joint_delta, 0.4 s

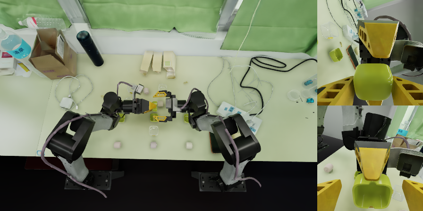R joints 24 115 46 67 -67 -18, 316 -2 163, -1 100 -1, 96 2 28, 81. L joints -23 116 45 71 67 -77, 319 8 156, 0 -100 -1, -23 -1 97, 44. Camera 70 -26 903, 32 1 -95, 1 -100 -1

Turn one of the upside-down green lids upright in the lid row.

R498505500500505513499 L499500501502499499487
